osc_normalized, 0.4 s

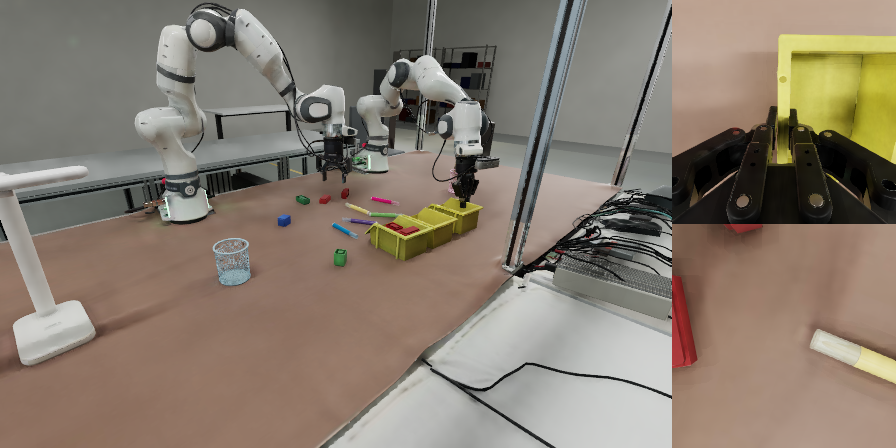R 295 -50 115, 3 -1 -100, 91 41 2, 78. L 713 208 72, 14 -8 -99, -6 -100 7, 10. Camera 1295 -925 505, -69 61 -40, 66 75 0

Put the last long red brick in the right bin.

[-0.353, 0.066, -0.014, 0.000, 0.048, 0.107, -0.83, 0.000, 0.000, 0.000, 0.000, 0.000, 0.000, 0.99]
